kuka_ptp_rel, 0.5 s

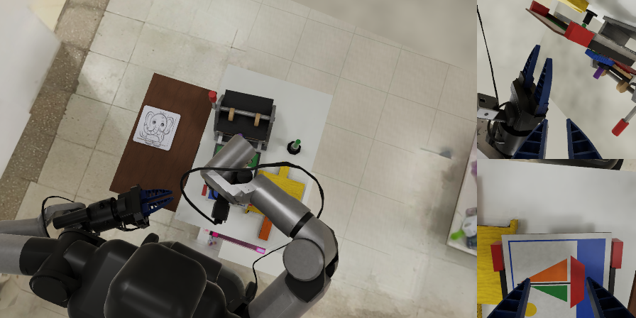R joints -122 -48 93 -97 58 -79 -31, 316 -42 132, -13 -3 -99, -20 98 0, 51. L joints 41 79 -22 -145 40 -32 -105, 229 110 138, 66 -75 0, 66 58 -48, 17. Camera 228 -119 1245, 16 8 -98, 41 -91 0

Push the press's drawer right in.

R: PTP_REL {A1 1.73, A2 -1.44, A3 -0.90, A4 -6.87, A5 -1.24, A6 0.51, A7 3.82}
R: GRIP(50.3)
L: PTP_REL {A1 5.56, A2 -10.95, A3 9.88, A4 -0.22, A5 -25.02, A6 6.62, A7 32.30}
L: GRIP(17.6)
